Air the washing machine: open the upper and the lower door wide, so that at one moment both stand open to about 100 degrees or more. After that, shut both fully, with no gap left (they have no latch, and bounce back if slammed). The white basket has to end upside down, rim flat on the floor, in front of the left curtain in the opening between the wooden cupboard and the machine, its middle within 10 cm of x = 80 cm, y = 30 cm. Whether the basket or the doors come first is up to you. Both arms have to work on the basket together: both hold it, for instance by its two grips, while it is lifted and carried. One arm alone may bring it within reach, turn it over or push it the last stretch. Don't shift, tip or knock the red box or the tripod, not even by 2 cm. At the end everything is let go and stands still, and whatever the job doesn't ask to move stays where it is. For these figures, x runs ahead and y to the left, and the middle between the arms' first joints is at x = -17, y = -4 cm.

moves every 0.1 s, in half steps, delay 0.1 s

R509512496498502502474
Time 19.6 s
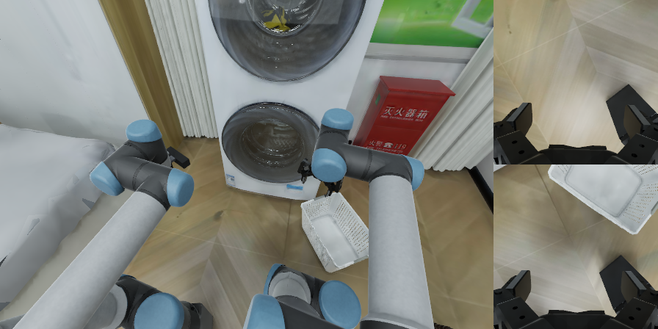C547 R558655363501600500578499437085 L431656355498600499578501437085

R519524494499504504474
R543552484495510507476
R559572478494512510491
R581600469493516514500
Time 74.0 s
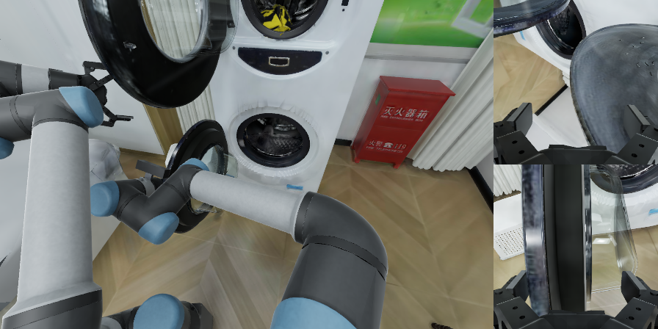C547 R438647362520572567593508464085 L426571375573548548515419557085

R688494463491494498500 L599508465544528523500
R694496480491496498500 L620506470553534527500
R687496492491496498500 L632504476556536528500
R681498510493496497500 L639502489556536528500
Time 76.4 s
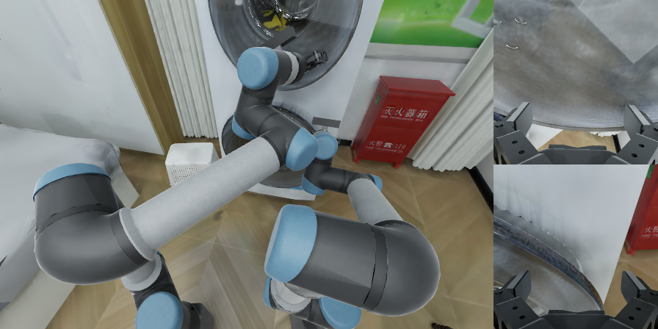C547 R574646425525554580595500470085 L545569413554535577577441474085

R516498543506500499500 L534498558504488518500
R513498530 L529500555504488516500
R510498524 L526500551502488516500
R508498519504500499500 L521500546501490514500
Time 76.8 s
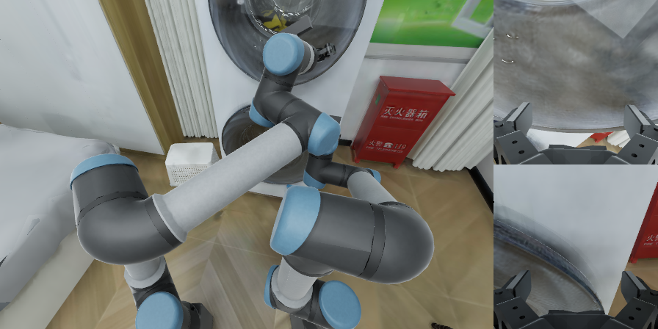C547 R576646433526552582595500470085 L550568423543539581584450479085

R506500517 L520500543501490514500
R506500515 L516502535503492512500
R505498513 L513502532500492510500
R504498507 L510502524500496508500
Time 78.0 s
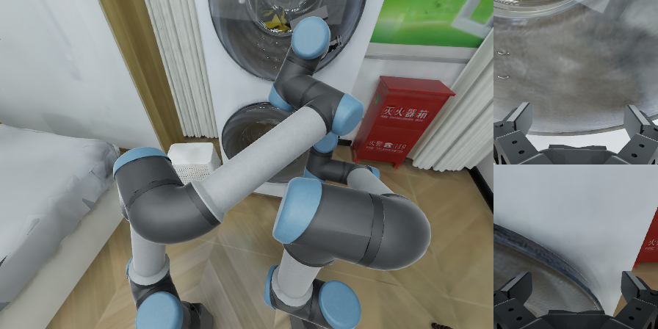C547 R577646436526550583595500470085 L555566435531542585591461486085

L501506504
L501506504
L501504504
hold
hold
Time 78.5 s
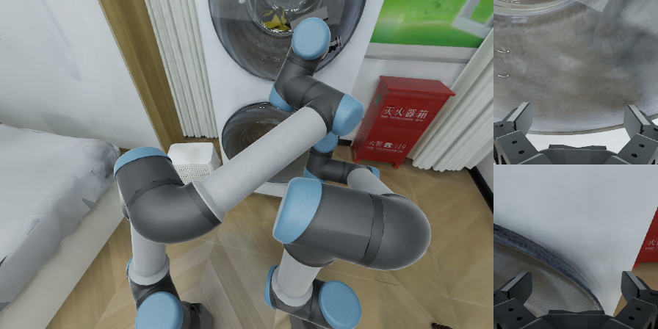C547 R577646436526550583595500470085 L555567435531542585591461486085

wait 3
L500500502
L501500504
L501500504
L501500504
L500500500
hold
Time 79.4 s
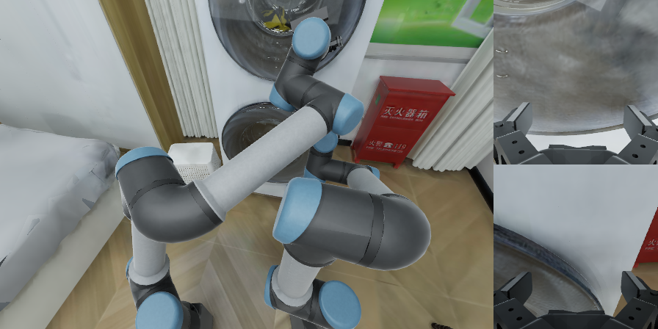C547 R577646436526550583595500470085 L556567436531542585591461486085

L500500498
L499498496
L499498494
L499498494
L501498494
L501498496
L501498496
L501498496
L501498496
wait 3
R502498498 L499500496
R501498496 L499500494
R497498480 L496500481
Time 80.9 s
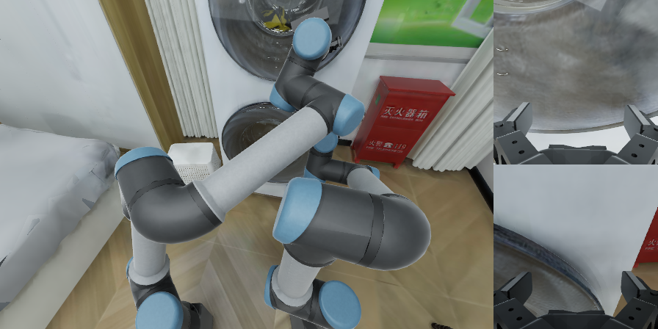C547 R577646436526550583595500470085 L556567435531542585591461486085

R495500468 L493498469
R489498441 L487498443
R485498425 L483498428
R482496414 L481498416
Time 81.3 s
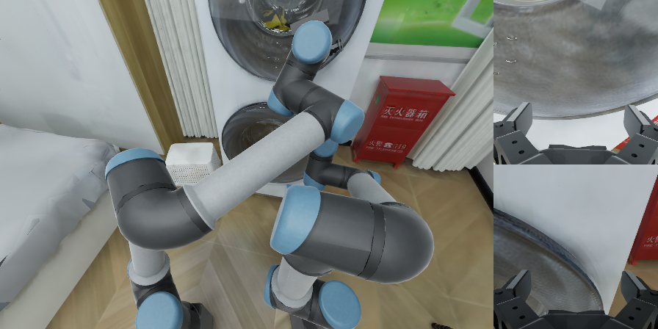C547 R576646430526550583595500470085 L554567428531542585591462486085

R483498416 L481498418
R487500435 L486498438
R491500453 L490498455
R497500478 L496500481
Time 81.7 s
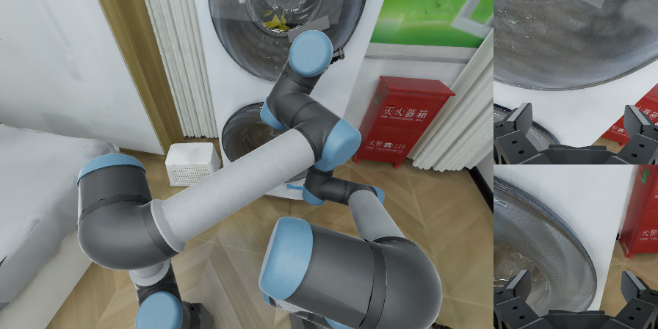C547 R573646416526550583595500470085 L551567415531542585591461486085

R499500488 L498500492
hold
hold
hold
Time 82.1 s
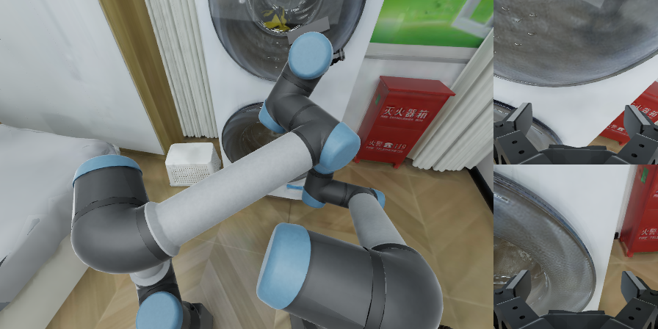C547 R572646415526550583595500470085 L551567413531542585591461486085

hold
hold
hold
hold
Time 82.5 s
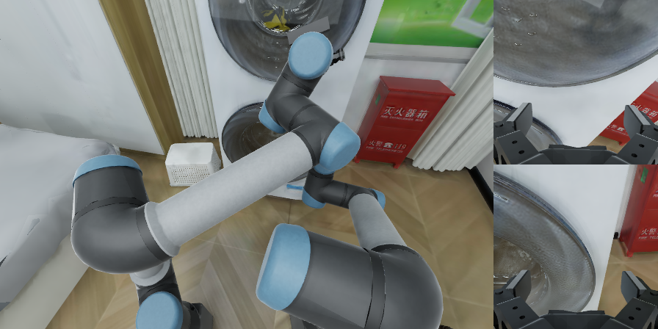C547 R573646414526550583595500470085 L551567413531542585591461486085

hold
hold
hold
hold
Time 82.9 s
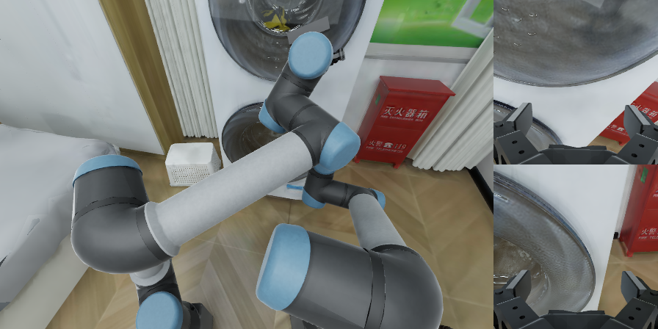C547 R573646414526550583595500470085 L551567413531542585591461486085

hold
hold
hold
hold
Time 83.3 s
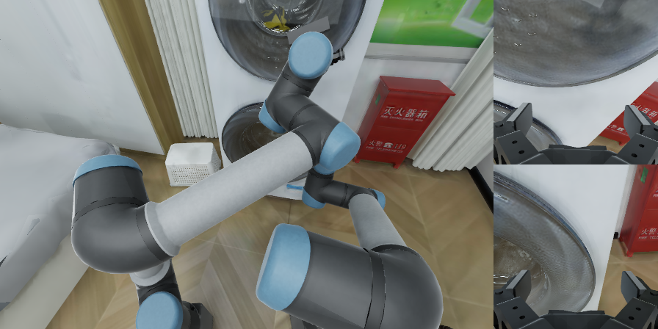C547 R573646414526550583595500470085 L551567413531542585591461486085

done
